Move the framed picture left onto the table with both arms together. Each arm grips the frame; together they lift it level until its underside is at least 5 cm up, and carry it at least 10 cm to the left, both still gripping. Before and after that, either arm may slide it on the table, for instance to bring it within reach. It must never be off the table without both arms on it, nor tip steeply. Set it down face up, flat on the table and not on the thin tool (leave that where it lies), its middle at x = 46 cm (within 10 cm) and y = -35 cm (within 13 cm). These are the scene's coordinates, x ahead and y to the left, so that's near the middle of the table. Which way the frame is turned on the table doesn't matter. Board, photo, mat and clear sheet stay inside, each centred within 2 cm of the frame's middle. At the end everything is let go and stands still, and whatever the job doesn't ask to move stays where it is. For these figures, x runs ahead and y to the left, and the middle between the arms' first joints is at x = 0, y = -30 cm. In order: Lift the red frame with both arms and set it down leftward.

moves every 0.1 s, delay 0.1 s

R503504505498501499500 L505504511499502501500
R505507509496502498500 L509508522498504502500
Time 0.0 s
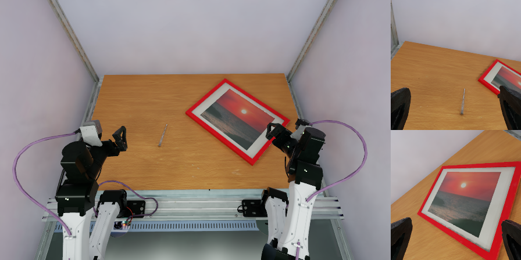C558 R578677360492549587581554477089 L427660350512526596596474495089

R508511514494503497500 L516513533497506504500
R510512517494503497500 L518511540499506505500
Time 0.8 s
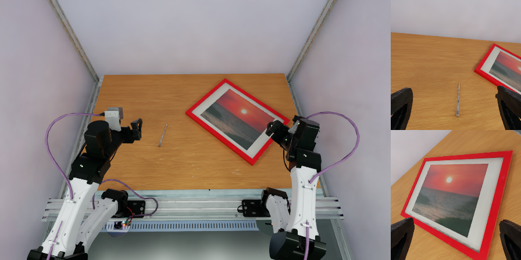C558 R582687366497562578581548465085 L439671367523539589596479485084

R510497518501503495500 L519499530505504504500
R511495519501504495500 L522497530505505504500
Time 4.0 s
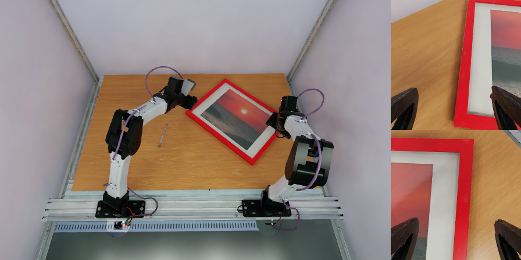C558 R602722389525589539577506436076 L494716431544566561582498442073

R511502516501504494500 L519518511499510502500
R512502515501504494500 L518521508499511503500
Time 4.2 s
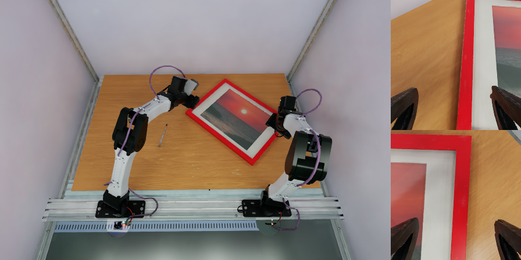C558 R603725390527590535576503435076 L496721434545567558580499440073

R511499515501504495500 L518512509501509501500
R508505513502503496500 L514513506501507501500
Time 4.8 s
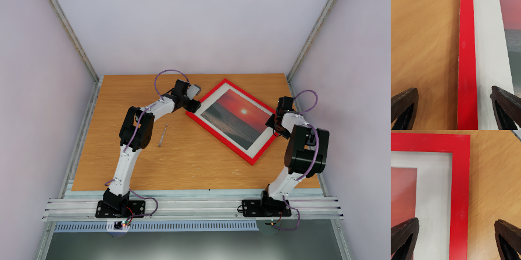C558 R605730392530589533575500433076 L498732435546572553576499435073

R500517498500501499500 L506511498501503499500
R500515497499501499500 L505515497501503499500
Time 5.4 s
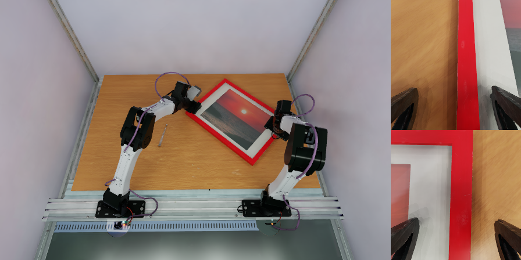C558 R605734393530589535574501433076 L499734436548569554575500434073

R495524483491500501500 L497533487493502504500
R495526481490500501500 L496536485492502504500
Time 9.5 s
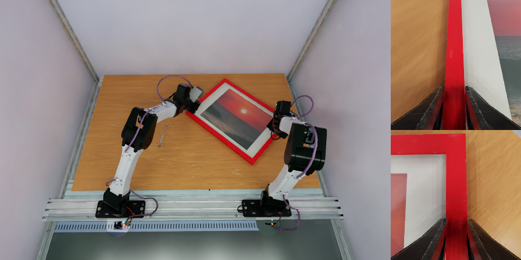C558 R607734394535586537572501431021 L503734436551565557574501433021

R492440498 L494425499504500498490
R493444504504500499490 L495428502505500498490
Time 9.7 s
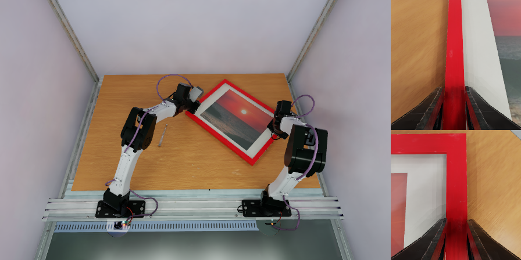C558 R606732391534587535572499431021 L503732434551566555574499432021

R492439510507500498490 L494420507508499497490
R494447514509500498490 L496426511511499497490
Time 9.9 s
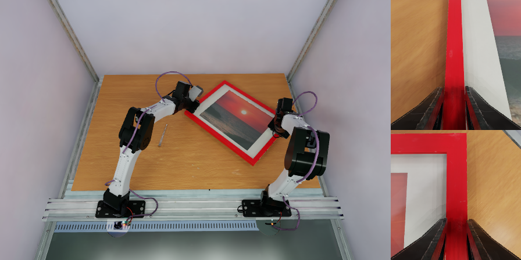C558 R605728389533589531572497431021 L502730432551569552573497432021

R495451517511500498490 L497430513512499496490
R494442519513500497490 L495419515514499496490
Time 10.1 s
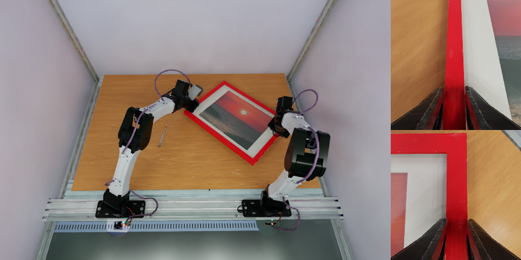C558 R604727388533590528572496431021 L501728432550571550573496432021

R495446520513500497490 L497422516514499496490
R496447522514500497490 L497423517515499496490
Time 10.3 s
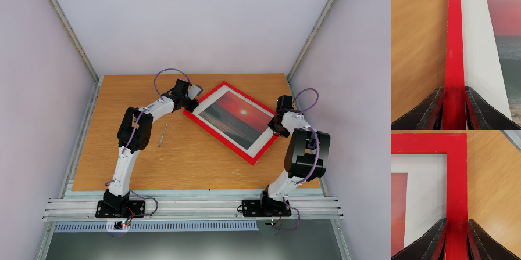C558 R604726388532590528572495431021 L501728431550571549573495432021

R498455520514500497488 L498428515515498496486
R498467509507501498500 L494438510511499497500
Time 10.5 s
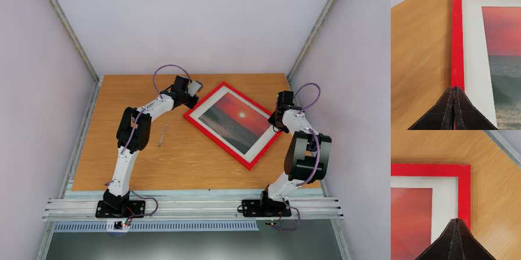C558 R603718392533588535573499431000 L501721433551568553574498432000

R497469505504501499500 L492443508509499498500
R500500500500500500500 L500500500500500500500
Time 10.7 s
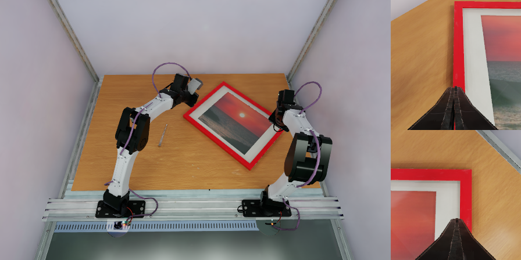C558 R603716392533587536573500432000 L501718434551567554574499433000

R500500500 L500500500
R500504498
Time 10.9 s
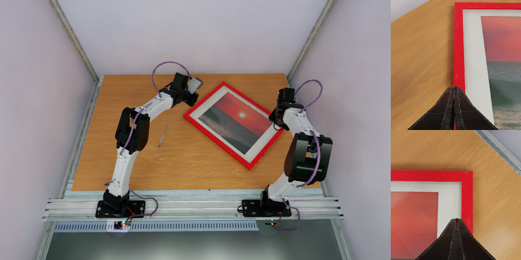C558 R602715393533587536573500432000 L501717434550567554574499433000

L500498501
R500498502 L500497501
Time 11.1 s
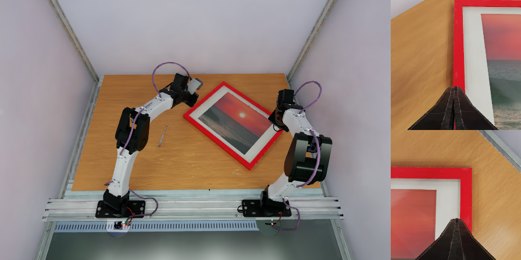C558 R602716392533588535573500432000 L501718434550568554574498433000

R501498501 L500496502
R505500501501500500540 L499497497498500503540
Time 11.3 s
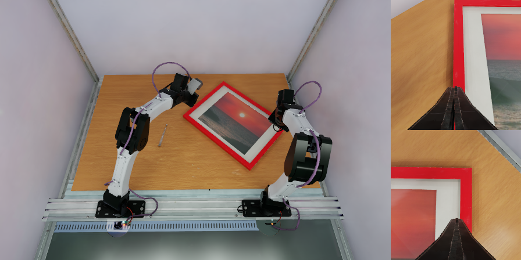C558 R602716392533588535573500432000 L501718434550568554574498433000

R509502500501500500540 L498496494496501506540
R513504499500499500540 L496496490493501509540
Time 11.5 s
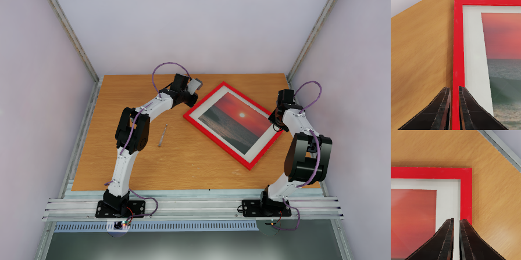C558 R602716392533588535573500432008 L501718433550568553574498433008

R516506498500499499535 L495494489492501510535
R512518499500499499531 L496508491494501508530
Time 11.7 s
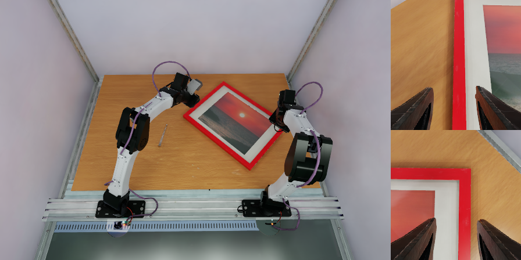C558 R604717392533588535573500431049 L499719432547572551574499433049

R506531501500498499517 L498525492496501506516
R502537501 L499535493497501504500
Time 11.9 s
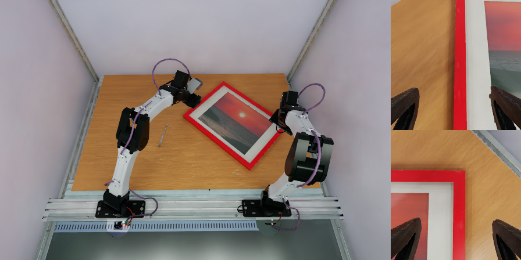C558 R606719391533588535573500431072 L498719432544575549575499433072

R501534502500498500500 L500539494497501504500
R502523504 L501531497
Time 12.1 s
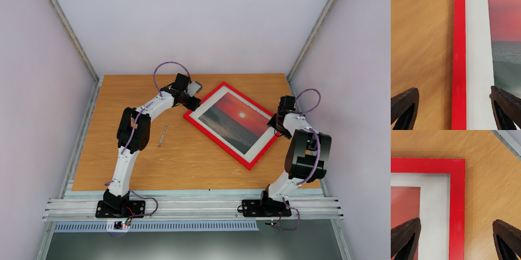C558 R605725389532589533573499432072 L498723430543577547575499434072

R502516506503499499500 L503520501
R502514504502499499500 L503513501502502500500
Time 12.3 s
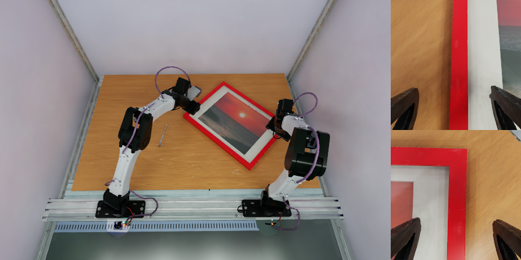C558 R605730389532589532574499432072 L497731429541580544575498434072

R501515502501499500500 L503511501
R500515499499499500500 L503514500501502501500
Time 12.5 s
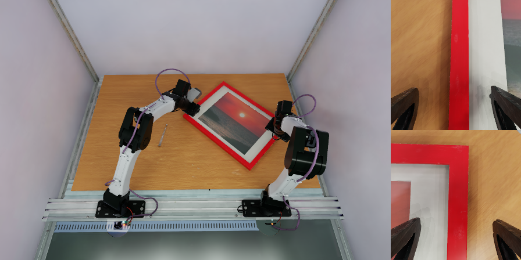C558 R605733389532589533574499432072 L497733428541580544575498434072

R500515497 L501517497
R499515494497499501500 L500519496499502502500
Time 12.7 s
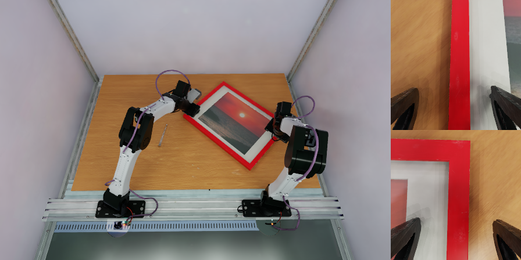C558 R605734389531589533574499432072 L497734429541580545575499434072

R498518490495499501500 L498523493497501503500
R497520487493499502500 L496527490495501504500
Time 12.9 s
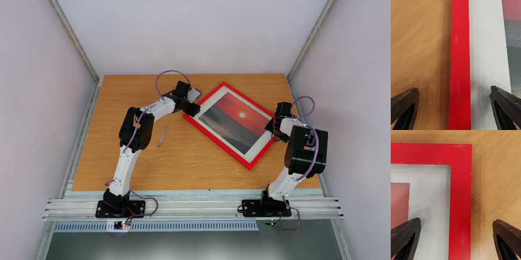C558 R605734390532588535574500432072 L497734429542578546575499433072

R497522485493499502500 L496529489495501504500
R496524483492499502500 L495532487494501504500
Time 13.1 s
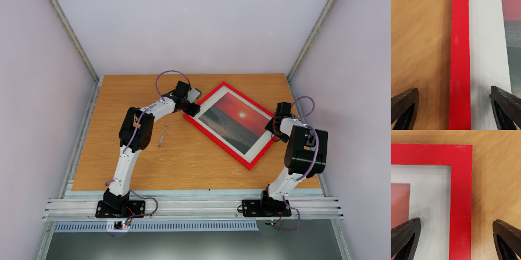C558 R605734390532588535574501432072 L497734429542578546575499433072

R495526481491499503500 L494535486493501505500
R495527479489499503500 L493537484491501506500
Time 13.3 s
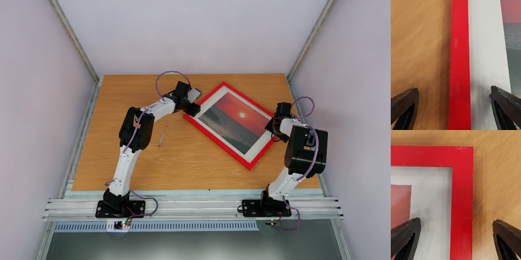C558 R605734391532587537574501432072 L498734430543577547574499433072

R494529476488499503500 L491540482490501507500
R494529476488499503500 L491540482490501507500
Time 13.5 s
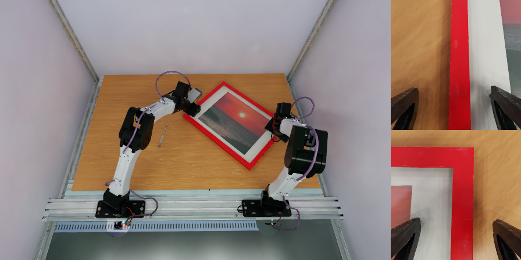C558 R605734391532587537574501432072 L498734430544577547574499433072

R494529476488499503500 L491540482490501507500
R494529476487499504500 L491540482490501507500
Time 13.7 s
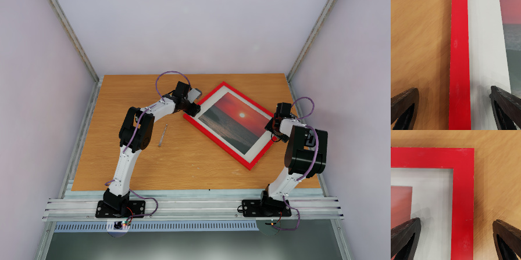C558 R605734391532587537574502432072 L498734430544577547574499433072

R494529475487499504500 L491540482490501507500
R494529475487499504500 L491539482490501507500
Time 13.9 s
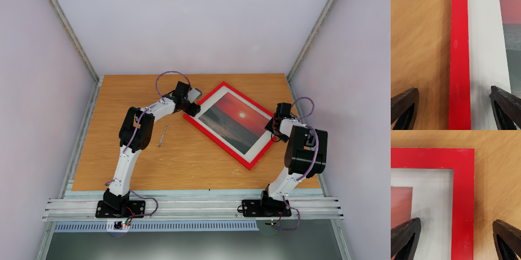C558 R605735391532587538574502432072 L498734430544577547574499433072

R494529475487499503500 L491539482490501507500
R494529475487499503500 L491540482490501507500
R494529475487499503500 L491540482490501507500
R494529475487499504500 L491540482490501507500
R494529475487499504460 L491540482490501507460
R494529475487499504460 L491540482490501507460
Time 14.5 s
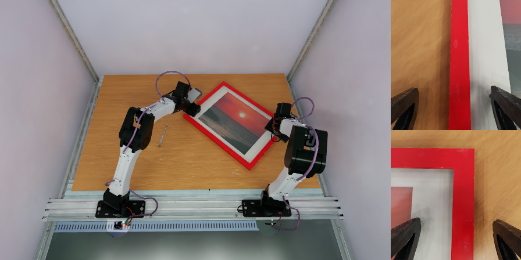C558 R605735392532587538574503433066 L498734430544577547574499433066

R496528473486500502460 L489539483491500508460
R495528470484499502465 L485539484491499508466
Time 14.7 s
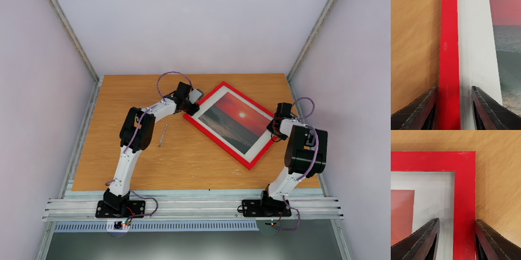C558 R606734392532586539573503432033 L500734429546576546573498431032

R500500500500500500500 L500500500500500500500
R500500500500500500511 L500500500500500500509
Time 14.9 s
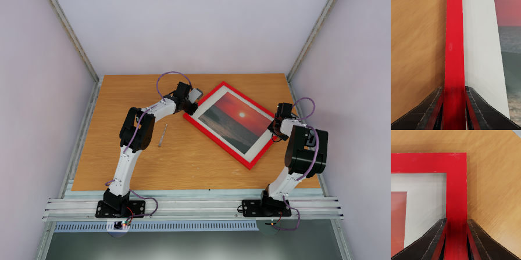C558 R607734391534586538572502431021 L499734430544576548574500432021

R500500500500500500511 L501500498500500500509
R500501499500500500510 L500500499500500500509
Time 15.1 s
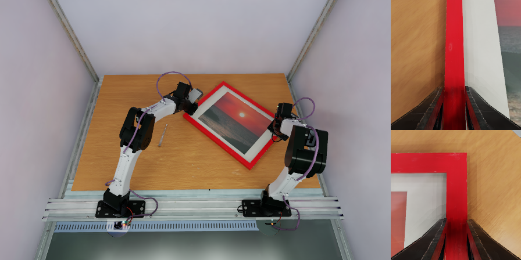C558 R607734391534586538572502431025 L499734430544576548574500432024

hold
R497507493496499501500 L497510493496500502500
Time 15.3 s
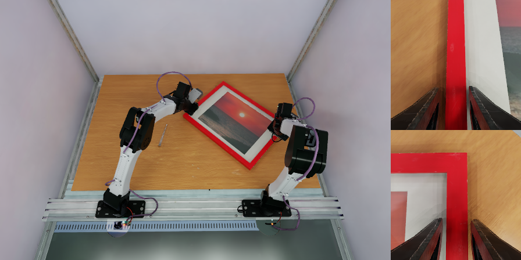C558 R607734392534586538572502431030 L499734430544576549574500433029

R496513488494499502500 L496517489494501503500
R495517484492499503500 L494522486493501504500
R495517483492499503500 L494522486493501504500
R494520481490498503500 L493526484491501505500
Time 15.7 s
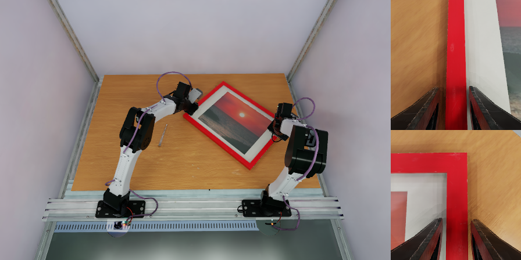C558 R607734392534586538572502431030 L499734430544575549574500433029

R492522478489498504500 L492530482490501506500
R492524476488498504500 L491533481489501506500
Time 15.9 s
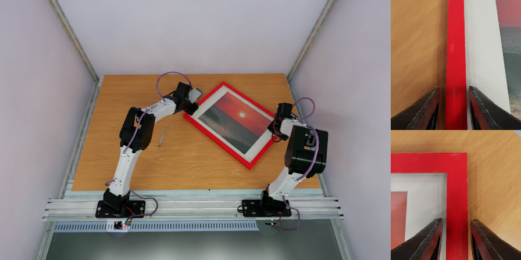C558 R607734392534586538572502431030 L499734430544575549574500433029

R491526474487498504500 L490535479488501507500
R491527472486497504500 L489538478488501507500
R490529470485497504500 L488540477487501507500
R490531469484497505500 L487542476486501508500
R490531468484497505500 L487543475486501508500
R490531468484497505470 L488543475486501508471
R489531469484497505470 L489542476486501508471
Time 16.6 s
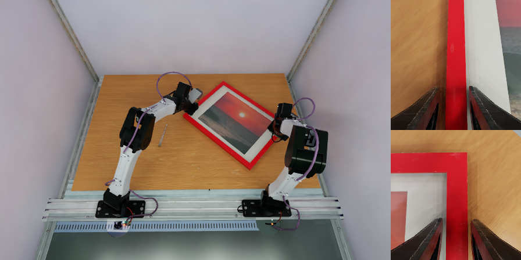C558 R607734392534586538572502431025 L499734430544575549574500432025

R489531469484497505481 L487542476487500508480
R488531467483497505480 L488542476487500508480
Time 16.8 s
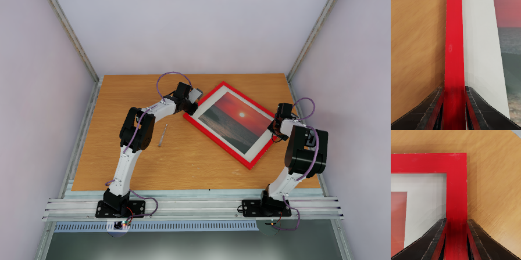C558 R607734392534586539572502431021 L500734430545575548573500432021

R489531467484497505480 L487542476486500508480
R489530468484497505490 L486542476486500508490
R490530468484498505490 L486542476486500508490
R490530468484497505490 L487542476486500508490
R490530469484497505490 L487542476486500508490
R490530468484497505490 L487542476486500508490
R489530469484497505490 L487542477486500508490
R489530469484497505490 L487542476487500508490
R489530469484497505490 L487542476486500508490
R492521476488498504490 L490531482490500506490
R494513484492498502490 L493519487493500504490
R497505492496499501490 L496508493496500502490
R499497498499500500490 L499498497499500500490
R498483498500500500490 L498477497500500499490
R496469498502500500490 L497456498502501498490
R494454499 L495442498
R493440500 L494429499
